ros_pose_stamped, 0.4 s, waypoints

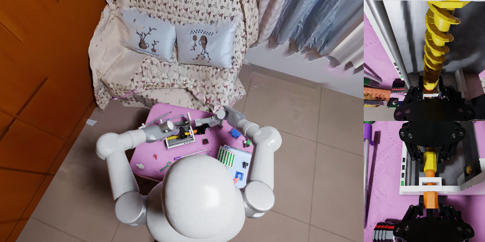R 449 -76 49, -13 68 -72, 98 19 1, 24. L 435 -2 52, 9 -48 -87, 98 19 -1, 24. Camera 46 33 1262, 37 -1 -93, -7 -100 -2
right_pose: {position: {x: 0.4488, y: -0.0762, z: 0.0492}, orientation: {x: -0.591, y: -0.715, z: -0.241, w: 0.287}}
right_gripper: {position: 0.0239}
left_pose: {position: {x: 0.4346, y: -0.0023, z: 0.0521}, orientation: {x: 0.614, y: 0.748, z: -0.163, w: 0.193}}
left_gripper: {position: 0.0237}

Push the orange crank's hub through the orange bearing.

right_pose: {position: {x: 0.4490, y: -0.0738, z: 0.0492}, orientation: {x: -0.591, y: -0.714, z: -0.243, w: 0.286}}
right_gripper: {position: 0.0358}
left_pose: {position: {x: 0.4342, y: -0.0027, z: 0.0521}, orientation: {x: 0.614, y: 0.748, z: -0.164, w: 0.193}}
left_gripper: {position: 0.0000}
